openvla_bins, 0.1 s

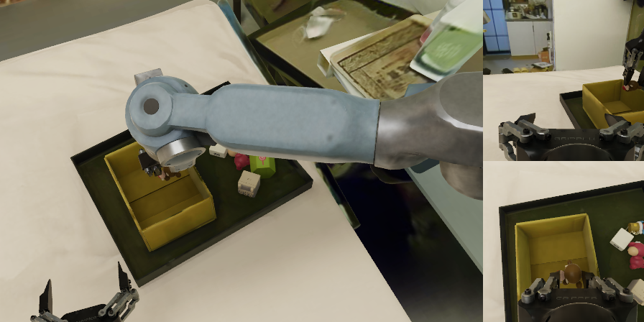R -130 14 887, -13 24 96, 93 -31 21, 33. L -243 169 766, -27 -61 74, 96 -23 16, 104. Camera 892, 0 -54 -84

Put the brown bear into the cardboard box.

127 133 136 128 128 129 0 128 128 128 128 128 128 255
